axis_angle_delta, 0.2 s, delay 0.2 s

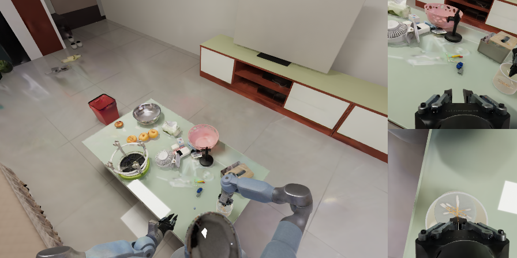R 448 -167 61, 0 0 -100, 51 86 0, 3. L 361 144 174, 70 -42 -58, -38 -90 19, 22. Camera -103 45 1387, 69 -3 -73, -5 -100 -1

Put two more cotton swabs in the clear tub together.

right position: -0.2 -0.1 -1.3; rotation: 0.62 0.59 -0.52 0.3; gripper: 1.8
left position: 0.0 0.0 0.0; rotation: 0.71 0.10 0.70 0.1; gripper: 2.2
